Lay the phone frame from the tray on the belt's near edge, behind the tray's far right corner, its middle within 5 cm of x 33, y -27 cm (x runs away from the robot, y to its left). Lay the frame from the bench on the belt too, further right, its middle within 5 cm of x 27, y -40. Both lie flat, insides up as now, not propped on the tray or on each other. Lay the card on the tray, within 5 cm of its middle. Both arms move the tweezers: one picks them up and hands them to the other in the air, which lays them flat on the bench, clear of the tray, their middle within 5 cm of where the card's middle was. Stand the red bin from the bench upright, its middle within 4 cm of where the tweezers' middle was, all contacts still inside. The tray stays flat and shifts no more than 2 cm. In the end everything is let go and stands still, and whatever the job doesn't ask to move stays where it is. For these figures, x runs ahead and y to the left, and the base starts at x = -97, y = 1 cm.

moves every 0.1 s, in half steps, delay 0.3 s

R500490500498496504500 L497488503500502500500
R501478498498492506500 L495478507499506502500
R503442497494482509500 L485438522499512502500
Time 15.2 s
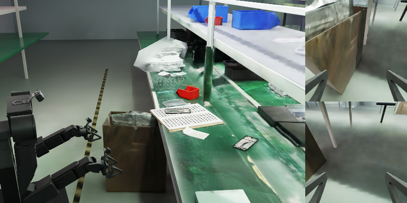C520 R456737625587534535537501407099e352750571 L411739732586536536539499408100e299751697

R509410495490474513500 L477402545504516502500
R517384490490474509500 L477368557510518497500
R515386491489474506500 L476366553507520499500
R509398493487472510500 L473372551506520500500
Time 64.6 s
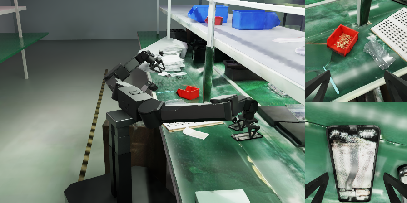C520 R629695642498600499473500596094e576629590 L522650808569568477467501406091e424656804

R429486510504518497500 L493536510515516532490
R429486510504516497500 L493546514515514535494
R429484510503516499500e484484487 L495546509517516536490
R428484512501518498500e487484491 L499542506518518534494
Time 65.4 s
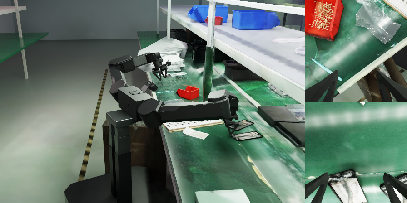C520 R604692646498600498505502600094e572625586 L522665808530593480443500418064e435632803

R455454508498518490504 L497532505521514525491
R465444511501524489504 L498530504521514525494
R464462504499526493500e442404524 L499516502515510515495
R461470502497526492500 L500508500509506509500
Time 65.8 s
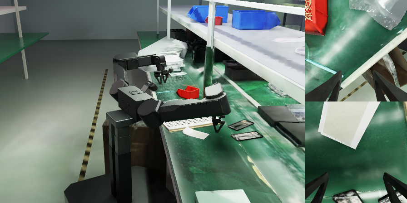C520 R588689649496600499516501599094e569619587 L521673809510599490434499424052e443625801

R448478500497524494500 L498502499505504503500
R440490498497520496500
R443498502500520500500
R449502498502518501500
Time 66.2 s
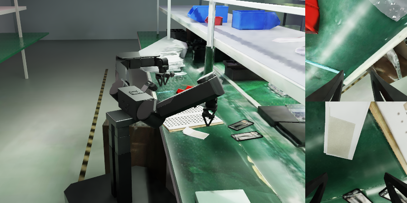C520 R576681651500600499535501594097e560604591 L521677809500600499431499428046e449621800

R460502499500512500500
R462500500500510500500
R471500499501508498500
R474496498502506501500e499512484
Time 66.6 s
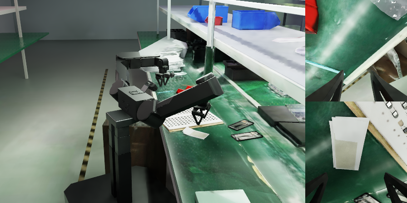C520 R567681653500600500546500589097e559603589 L521677809500600499430499428046e449621800

R482492500503506499500e501516480
R485494503504506500500
R483502502501506503500
R489500499
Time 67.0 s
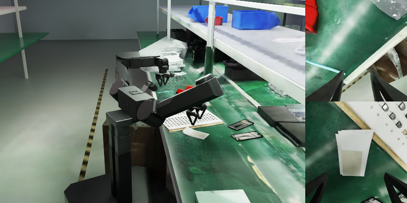C520 R561682653501600498551501586097e559604588 L521677809500600499430500429046e449621800

R489498499500504500500e514526482
R488496501e515532481
R487502502505502503500
hold
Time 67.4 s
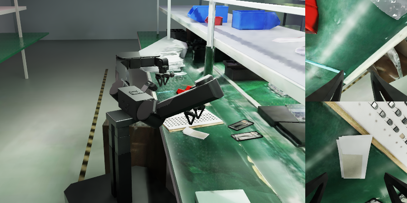C520 R559681653501600498553501585097e559605587 L521677809500600500430500429046e449621800

hold
hold
hold
hold
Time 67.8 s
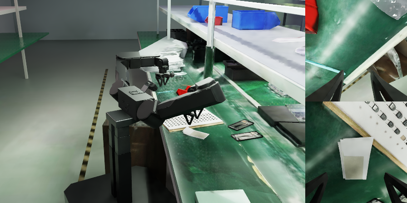C520 R557682654501600499554501584097e561609585 L521677809500600500430500429046e449621800

hold
hold
hold
R498514499
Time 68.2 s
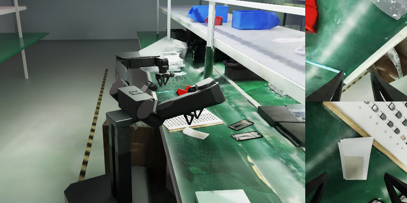C520 R557682653500600499555500584097e562610585 L521677809500600500430500429046e449621800

R498532499
R496550495e539552495
R494560495e545564496
R492558498499498506500
R494548499
R496538498
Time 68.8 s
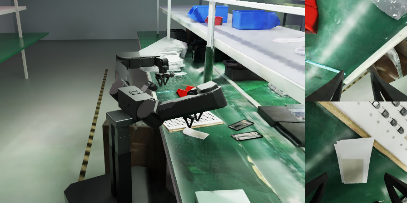C520 R558688653502600500555499583097e565614584 L521677809500600500430500429046e449621800

R495534497e522536500
R496524498e517534498
R496522500
R500514500
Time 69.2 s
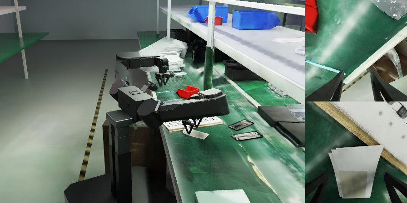C520 R557696653501600500555500584097e570621585 L521677809500600500430500429046e449621800

R498512499
R498508499499498502460
R498506499500498500460
R501506498500500500472
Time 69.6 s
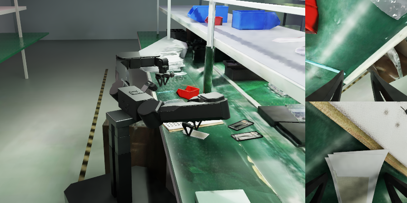C520 R557699653500600500555500584097e572625585 L521677809500600500430500429046e449621800

R501506498499500502481
R501506498497500501482
R501506498497500501482
R500482500
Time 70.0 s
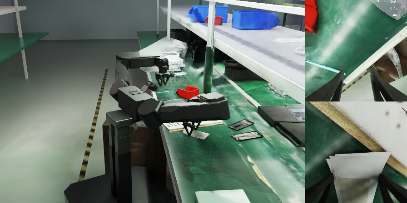C520 R557699653500600500554499584075e572626584 L521677809500600500430500429046e449621800

R499460502
R501440528
R511428553504500493490
R510452541502498492490
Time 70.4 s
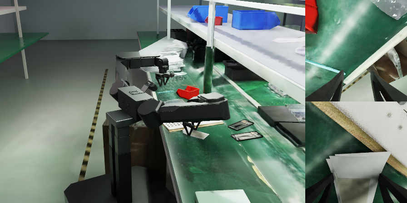C520 R555697653497600499554503584075e571624586 L521677809500600500430500429046e449621800

R512474520502500492490
R507488504
R505488503
R505488503
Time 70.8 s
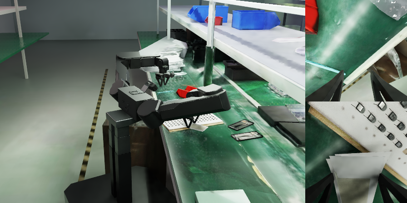C520 R555690658499600499554502584075e571618590 L521677809500600500430500429046e449621800

R504488505
R504492505
R504494502
R502496501
hold
